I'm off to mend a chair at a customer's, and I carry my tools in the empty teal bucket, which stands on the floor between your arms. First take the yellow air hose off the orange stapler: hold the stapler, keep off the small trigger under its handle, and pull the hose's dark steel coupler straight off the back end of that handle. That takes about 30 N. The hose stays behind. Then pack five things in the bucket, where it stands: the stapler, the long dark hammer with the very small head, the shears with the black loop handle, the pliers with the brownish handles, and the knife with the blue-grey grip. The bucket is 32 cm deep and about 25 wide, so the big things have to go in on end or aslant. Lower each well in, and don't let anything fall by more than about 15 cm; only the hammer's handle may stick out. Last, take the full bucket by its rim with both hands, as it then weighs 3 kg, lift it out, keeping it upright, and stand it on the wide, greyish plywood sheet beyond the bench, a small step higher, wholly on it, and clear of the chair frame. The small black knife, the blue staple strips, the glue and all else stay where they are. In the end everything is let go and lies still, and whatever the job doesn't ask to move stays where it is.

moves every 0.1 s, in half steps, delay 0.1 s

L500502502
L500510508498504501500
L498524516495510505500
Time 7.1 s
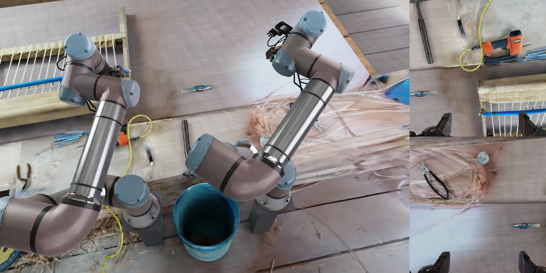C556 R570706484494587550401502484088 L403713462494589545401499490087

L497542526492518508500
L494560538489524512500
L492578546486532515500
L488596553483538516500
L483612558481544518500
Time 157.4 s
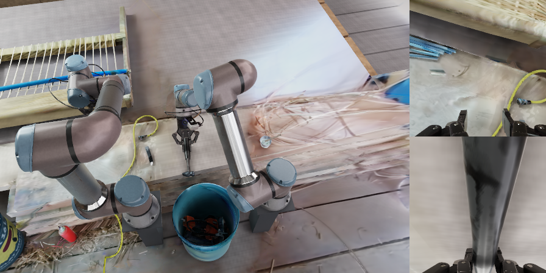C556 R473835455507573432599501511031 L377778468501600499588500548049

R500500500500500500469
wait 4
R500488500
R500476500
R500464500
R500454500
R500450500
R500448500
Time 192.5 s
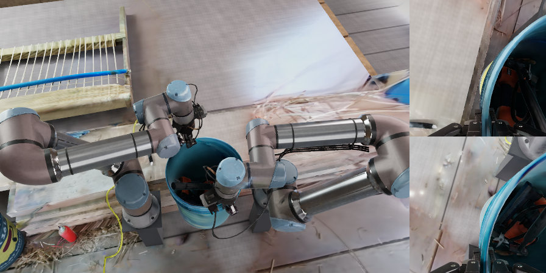C556 R513766358500600508453493588013 L479766421506600494547493412012

R496466522 L498464522
R494466530 L497466528
R493466533 L495464534
R493464535 L495464536
R492464537 L495464536
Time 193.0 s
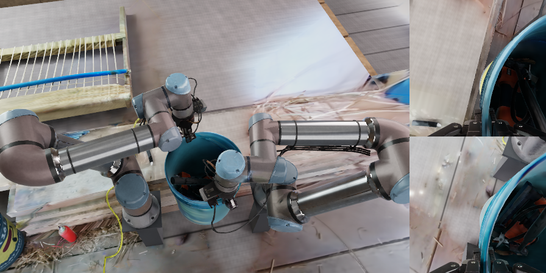C556 R512760362500600508453493588013 L478760425506600494547492412012

R494464538 L496464538
R494466538 L497466536
R494472540 L496472538
R493478542 L493478542
R490484545 L493484544
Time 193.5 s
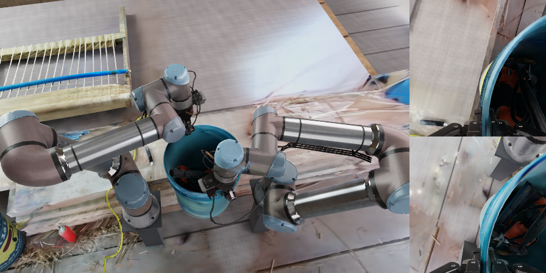C556 R511756368500600508453493588013 L477756431505600494547492412012

R490488547 L492488547
R491492549 L492490547
R491492549 L493492550
R491492549 L493492550
R491492549 L493492550
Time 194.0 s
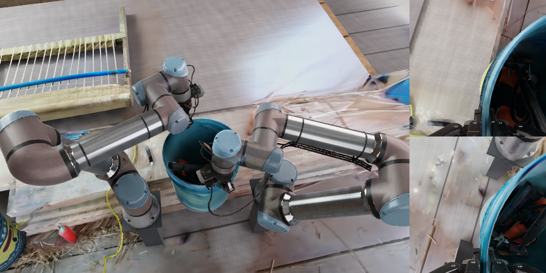C556 R510755375500600508453493588013 L476755438505600494547492412012

R494494540 L496492540
R494494540 L494492540
R491494541 L494494540
R491494543 L493494544
R490494547 L494494546
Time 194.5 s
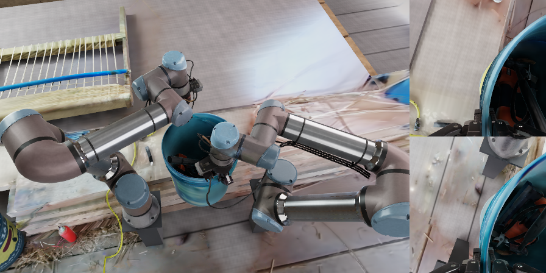C556 R509754380500600508453493588013 L474754443505600494547492412012

R489494549 L493494550
R491494549 L493494550
R491494551 L493494550
R491494551 L493492550
R491496541 L494494540
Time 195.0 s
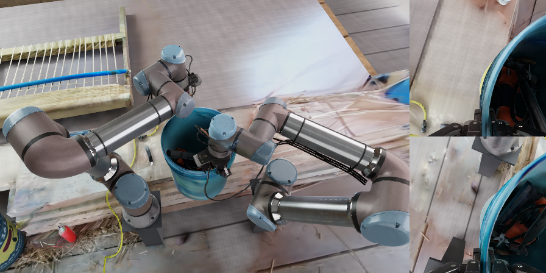C556 R508754388500600508453493588013 L473754451505600494547492412012

R491496541 L493494542
R491496541 L493494542
R490494545 L495494544
R490494547 L494492548
R489494549 L493492550
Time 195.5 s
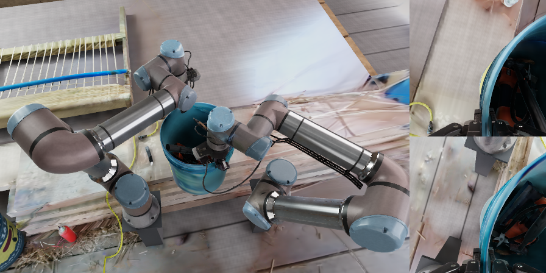C556 R506754394500600508453493588012 L472754457505600494547492412012

R489494549 L493492550
R489494549 L493492550
R491494551 L493494550
R491494541 L493494542
R491494541 L493494542
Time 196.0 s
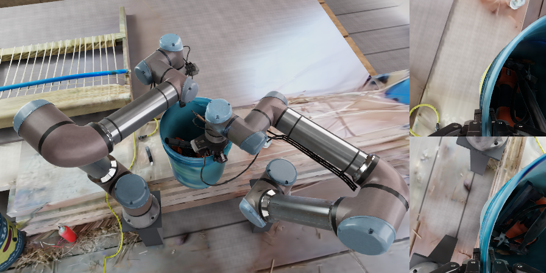C556 R505753401500600508453493588012 L470753465505600494547492412012

R491494541 L493494542
R492494546 L492494546
R492494547 L492494547
R491496549 L491494549
R491496549 L491494549
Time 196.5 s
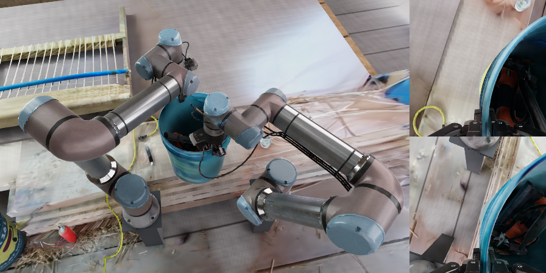C556 R504753407500600508453493588012 L469753470506600494547492412012

R491496551 L491494551
R491494551 L491492551
R491494541 L493492542
R496494540500498502490 L492494539500498498490
R498494541500494502490 L489494536500494498490
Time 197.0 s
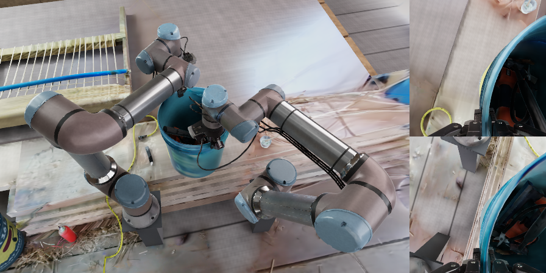C556 R502753414500600508453493588012 L468753477506600494547492412012

R499496545500492502490 L487494536500492498490
R500496548500492500490 L484494537500492498490
R502496550500492500490 L484494539500492500490
R502494550500492500490 L484494539500490500490
R501494552502490500490 L484494539500490500490
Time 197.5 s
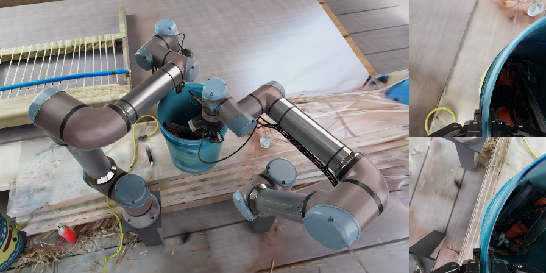C556 R502752420499600507450493586012 L466753482506600494550492414012

R501494552502490500490 L484494539500490498490
R502494542502492500490 L486494531500492498490
R502494542501492502490 L486494531500492498490
R502494542500492502490 L486494531500492498490
R501496546500492502490 L485494533502492499490
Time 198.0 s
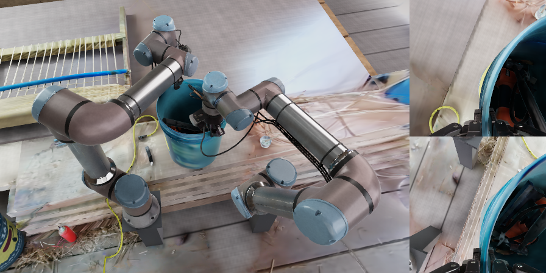C556 R502752428499600507445493584012 L463752488507600494554491416012

R502496548500492500490 L485494535502490500490
R502496550500492500490 L484494537502490500490
R501494552502492500490 L484494539500490500490
R501494552502490500490 L482494539500490498490
R501494552502490500490 L482496539500490498490
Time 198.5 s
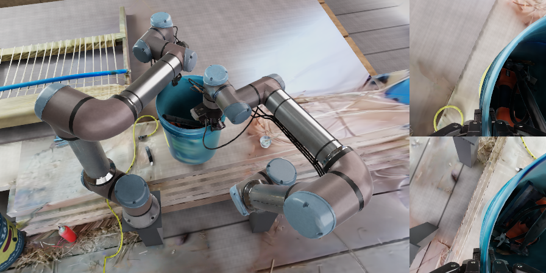C556 R503752434498600507442494581012 L461752493506600494557492419012

R502494542500492500490 L486496529500492498490
R502494542500492500490 L486496529500492498490
R502494542500492500490 L486494529500492498490
R501496546500492500490 L485494533500492500490
R502496548502492500490 L485494535502490500490
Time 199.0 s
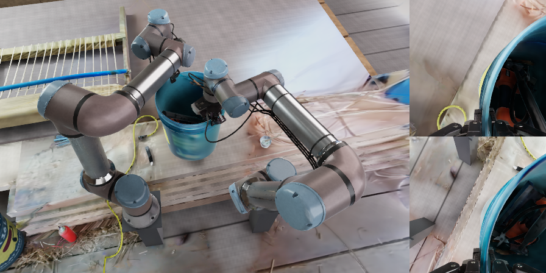C556 R503752441498600506438494578012 L458752498507600494561491421012

R502496550502492500490 L485494535502490500490
R501496552502490500490 L483494535502490500490
R501494552500490500490 L482494537500490498490
R501494552500490500490 L482494537500490498490
R502494542500492500490 L486496529500492498490
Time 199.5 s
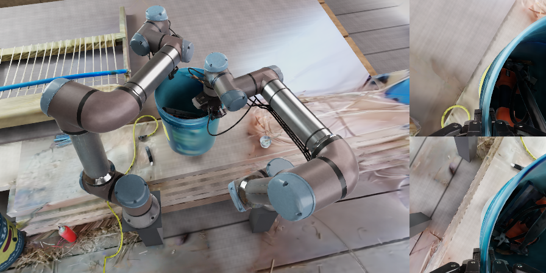C556 R503752448498600506435494575012 L456752503507600495565491424012

R502496542500492500490 L486496529500492498490
R501496544500492502490 L486496529500492498490
R501496546501492502490 L486494531500492500490
R502496550501492502490 L485494533502490500490
R502496550502492500490 L485494533502490500490
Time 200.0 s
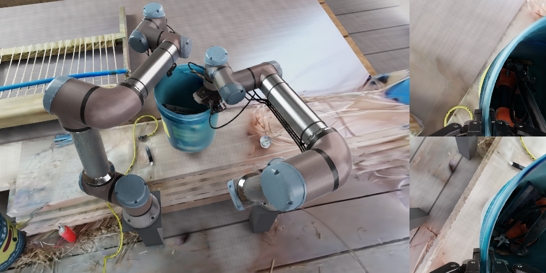C556 R503752455497600506431494573012 L454752507508600495568491427012

R501494552502492500490 L485494535502490500490
R501494552500490500490 L483494535500490498490
R501494552500490500490 L483494535500490498490
R502494542500492500490 L487496528500492498490
R502496542500492500490 L487496528500492498490
